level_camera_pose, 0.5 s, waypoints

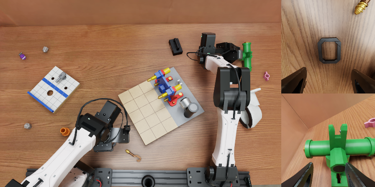R 453 821 519, 96 21 21, 8 49 -87, 47. L -137 813 116, 0 100 0, 6 0 -100, 61. Camera 888, 0 93 36, 100 0 0
R613705380596521521508549413047 L466703279500600500506500400061

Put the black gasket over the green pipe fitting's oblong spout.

R617710378595523521509543410046 L466703279500600500506500400062
